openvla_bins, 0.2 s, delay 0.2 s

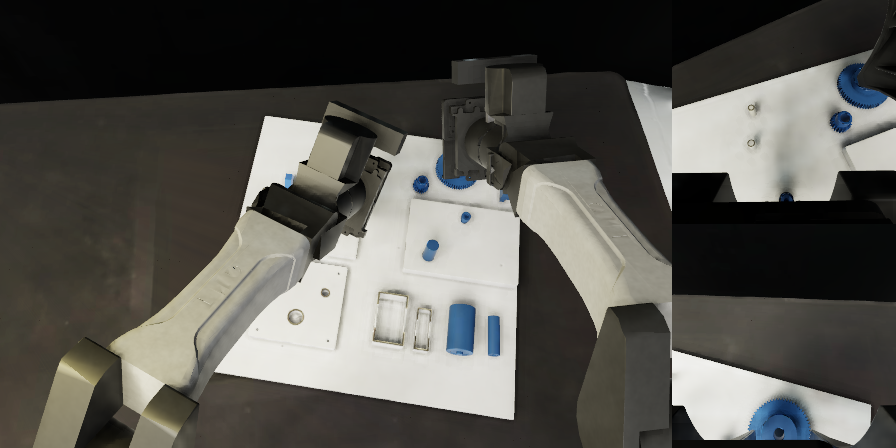R 180 -88 803, -8 -32 95, 99 -10 5, 47. L 21 -21 785, 31 -25 92, 88 43 -19, 24. Camera 735, 1 -42 -91

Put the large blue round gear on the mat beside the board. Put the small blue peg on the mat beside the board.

128 127 127 128 128 128 175 128 128 127 128 128 128 113
